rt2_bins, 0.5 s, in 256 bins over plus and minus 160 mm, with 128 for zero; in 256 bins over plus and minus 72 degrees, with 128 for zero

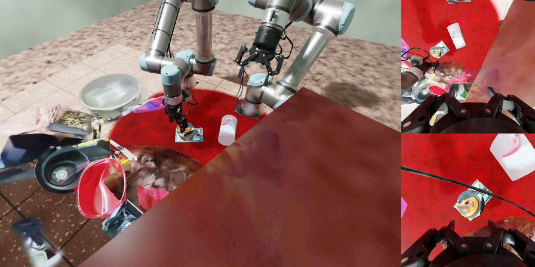R 439 8 98, 0 0 -100, 29 96 0, 88. L 374 309 432, 51 0 -86, 0 100 0, 87. Camera 957 468 822, -56 -35 -75, -53 85 0

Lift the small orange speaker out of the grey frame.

0 125 129 110 128 128 128 0 128 128 128 128 128 128 2
